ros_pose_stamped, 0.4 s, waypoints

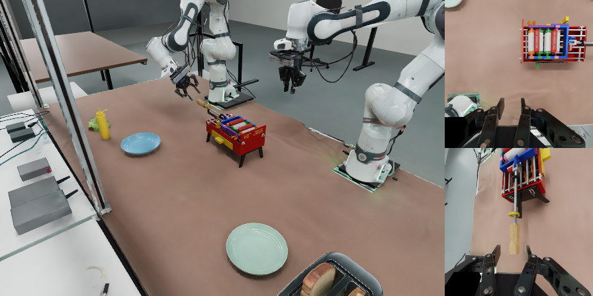R 324 -324 195, -47 36 -81, 85 -6 -52, 50. L 154 178 339, 0 0 -100, -5 -100 0, 32. Camera 1126 908 806, -53 -65 -55, -78 63 0
right_pose: {position: {x: 0.3238, y: -0.3237, z: 0.1949}, orientation: {x: -0.724, y: -0.617, z: 0.063, w: 0.304}}
right_gripper: {position: 0.0505}
left_pose: {position: {x: 0.1537, y: 0.1783, z: 0.3391}, orientation: {x: 1.000, y: -0.023, z: 0.001, w: 0.001}}
left_gripper: {position: 0.0318}

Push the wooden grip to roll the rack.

right_pose: {position: {x: 0.3005, y: -0.3067, z: 0.1543}, orientation: {x: -0.725, y: -0.616, z: 0.056, w: 0.302}}
right_gripper: {position: 0.0500}
left_pose: {position: {x: 0.1538, y: 0.1781, z: 0.3390}, orientation: {x: 1.000, y: -0.022, z: 0.001, w: 0.002}}
left_gripper: {position: 0.0314}
